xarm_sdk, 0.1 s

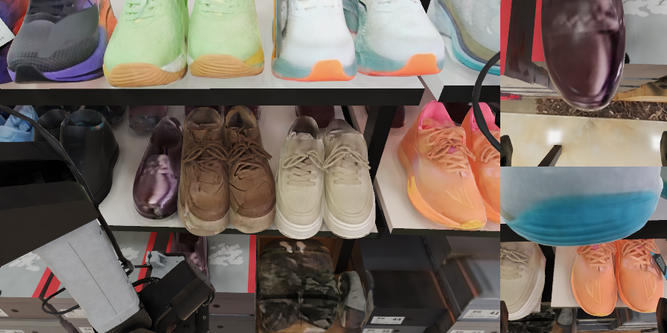R 274 -352 301, 83 1 -56, 0 -100 -1, 98. L 223 149 -97, 55 4 -84, 6 -100 -1, 97. Camera -75 -16 546, 73 4 -68, 3 -100 -2
right.set_servo_cartesian([273.9, -351.5, 300.7, -178.5, -56.2, -1.4])
right.set_gripper_position(850)
left.set_servo_cartesian([223.1, 149.5, -96.9, -179.5, -33.2, 3.0])
left.set_gripper_position(842)

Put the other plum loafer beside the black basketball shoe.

right.set_servo_cartesian([273.8, -351.5, 300.7, -178.5, -56.2, -1.4])
left.set_servo_cartesian([252.6, 138.2, -107.5, -182.9, -37.6, 5.3])
left.set_gripper_position(850)
